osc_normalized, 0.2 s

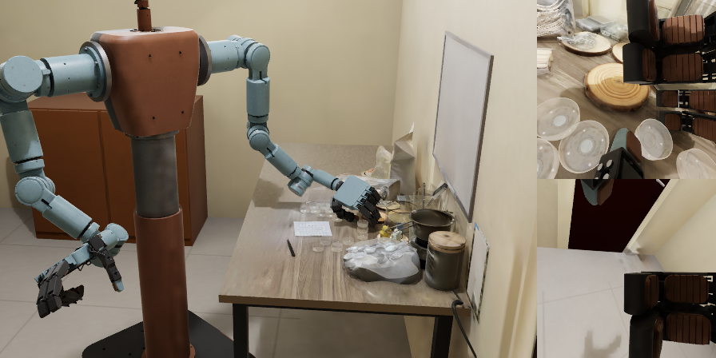R 465 -453 178, 67 23 -70, -22 97 11, 145, tips -79 -43 124, -125 -204 92, -101 -217 86, -14 -82 62, 5 -92 53. L 388 596 15, -2 54 -84, 96 26 14, 35, tips -70 77 104, -76 125 112, -51 131 109, -12 82 61, 8 91 52. Base. Head 49 46. Camera 1498 -899 840, -69 64 -34, 68 73 0

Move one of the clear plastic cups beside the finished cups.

[0.000, 0.000, 0.000, 0.000, 0.000, 0.000, -0.99, 0.000, 0.000, 0.000, 0.000, 0.000, 0.000, 0.000, 0.000, 0.000, 0.000, 0.000, 0.000, 0.000, 0.000, 0.000, 0.026, 0.004, 0.081, -0.003, -0.015, -0.006, 0.51, 0.000, 0.000, 0.000, 0.000, 0.000, 0.000, 0.000, 0.000, 0.000, 0.000, 0.000, 0.000, 0.000, 0.000, 0.000, 0.001, 0.001, -0.001, 0.000, 0.000]
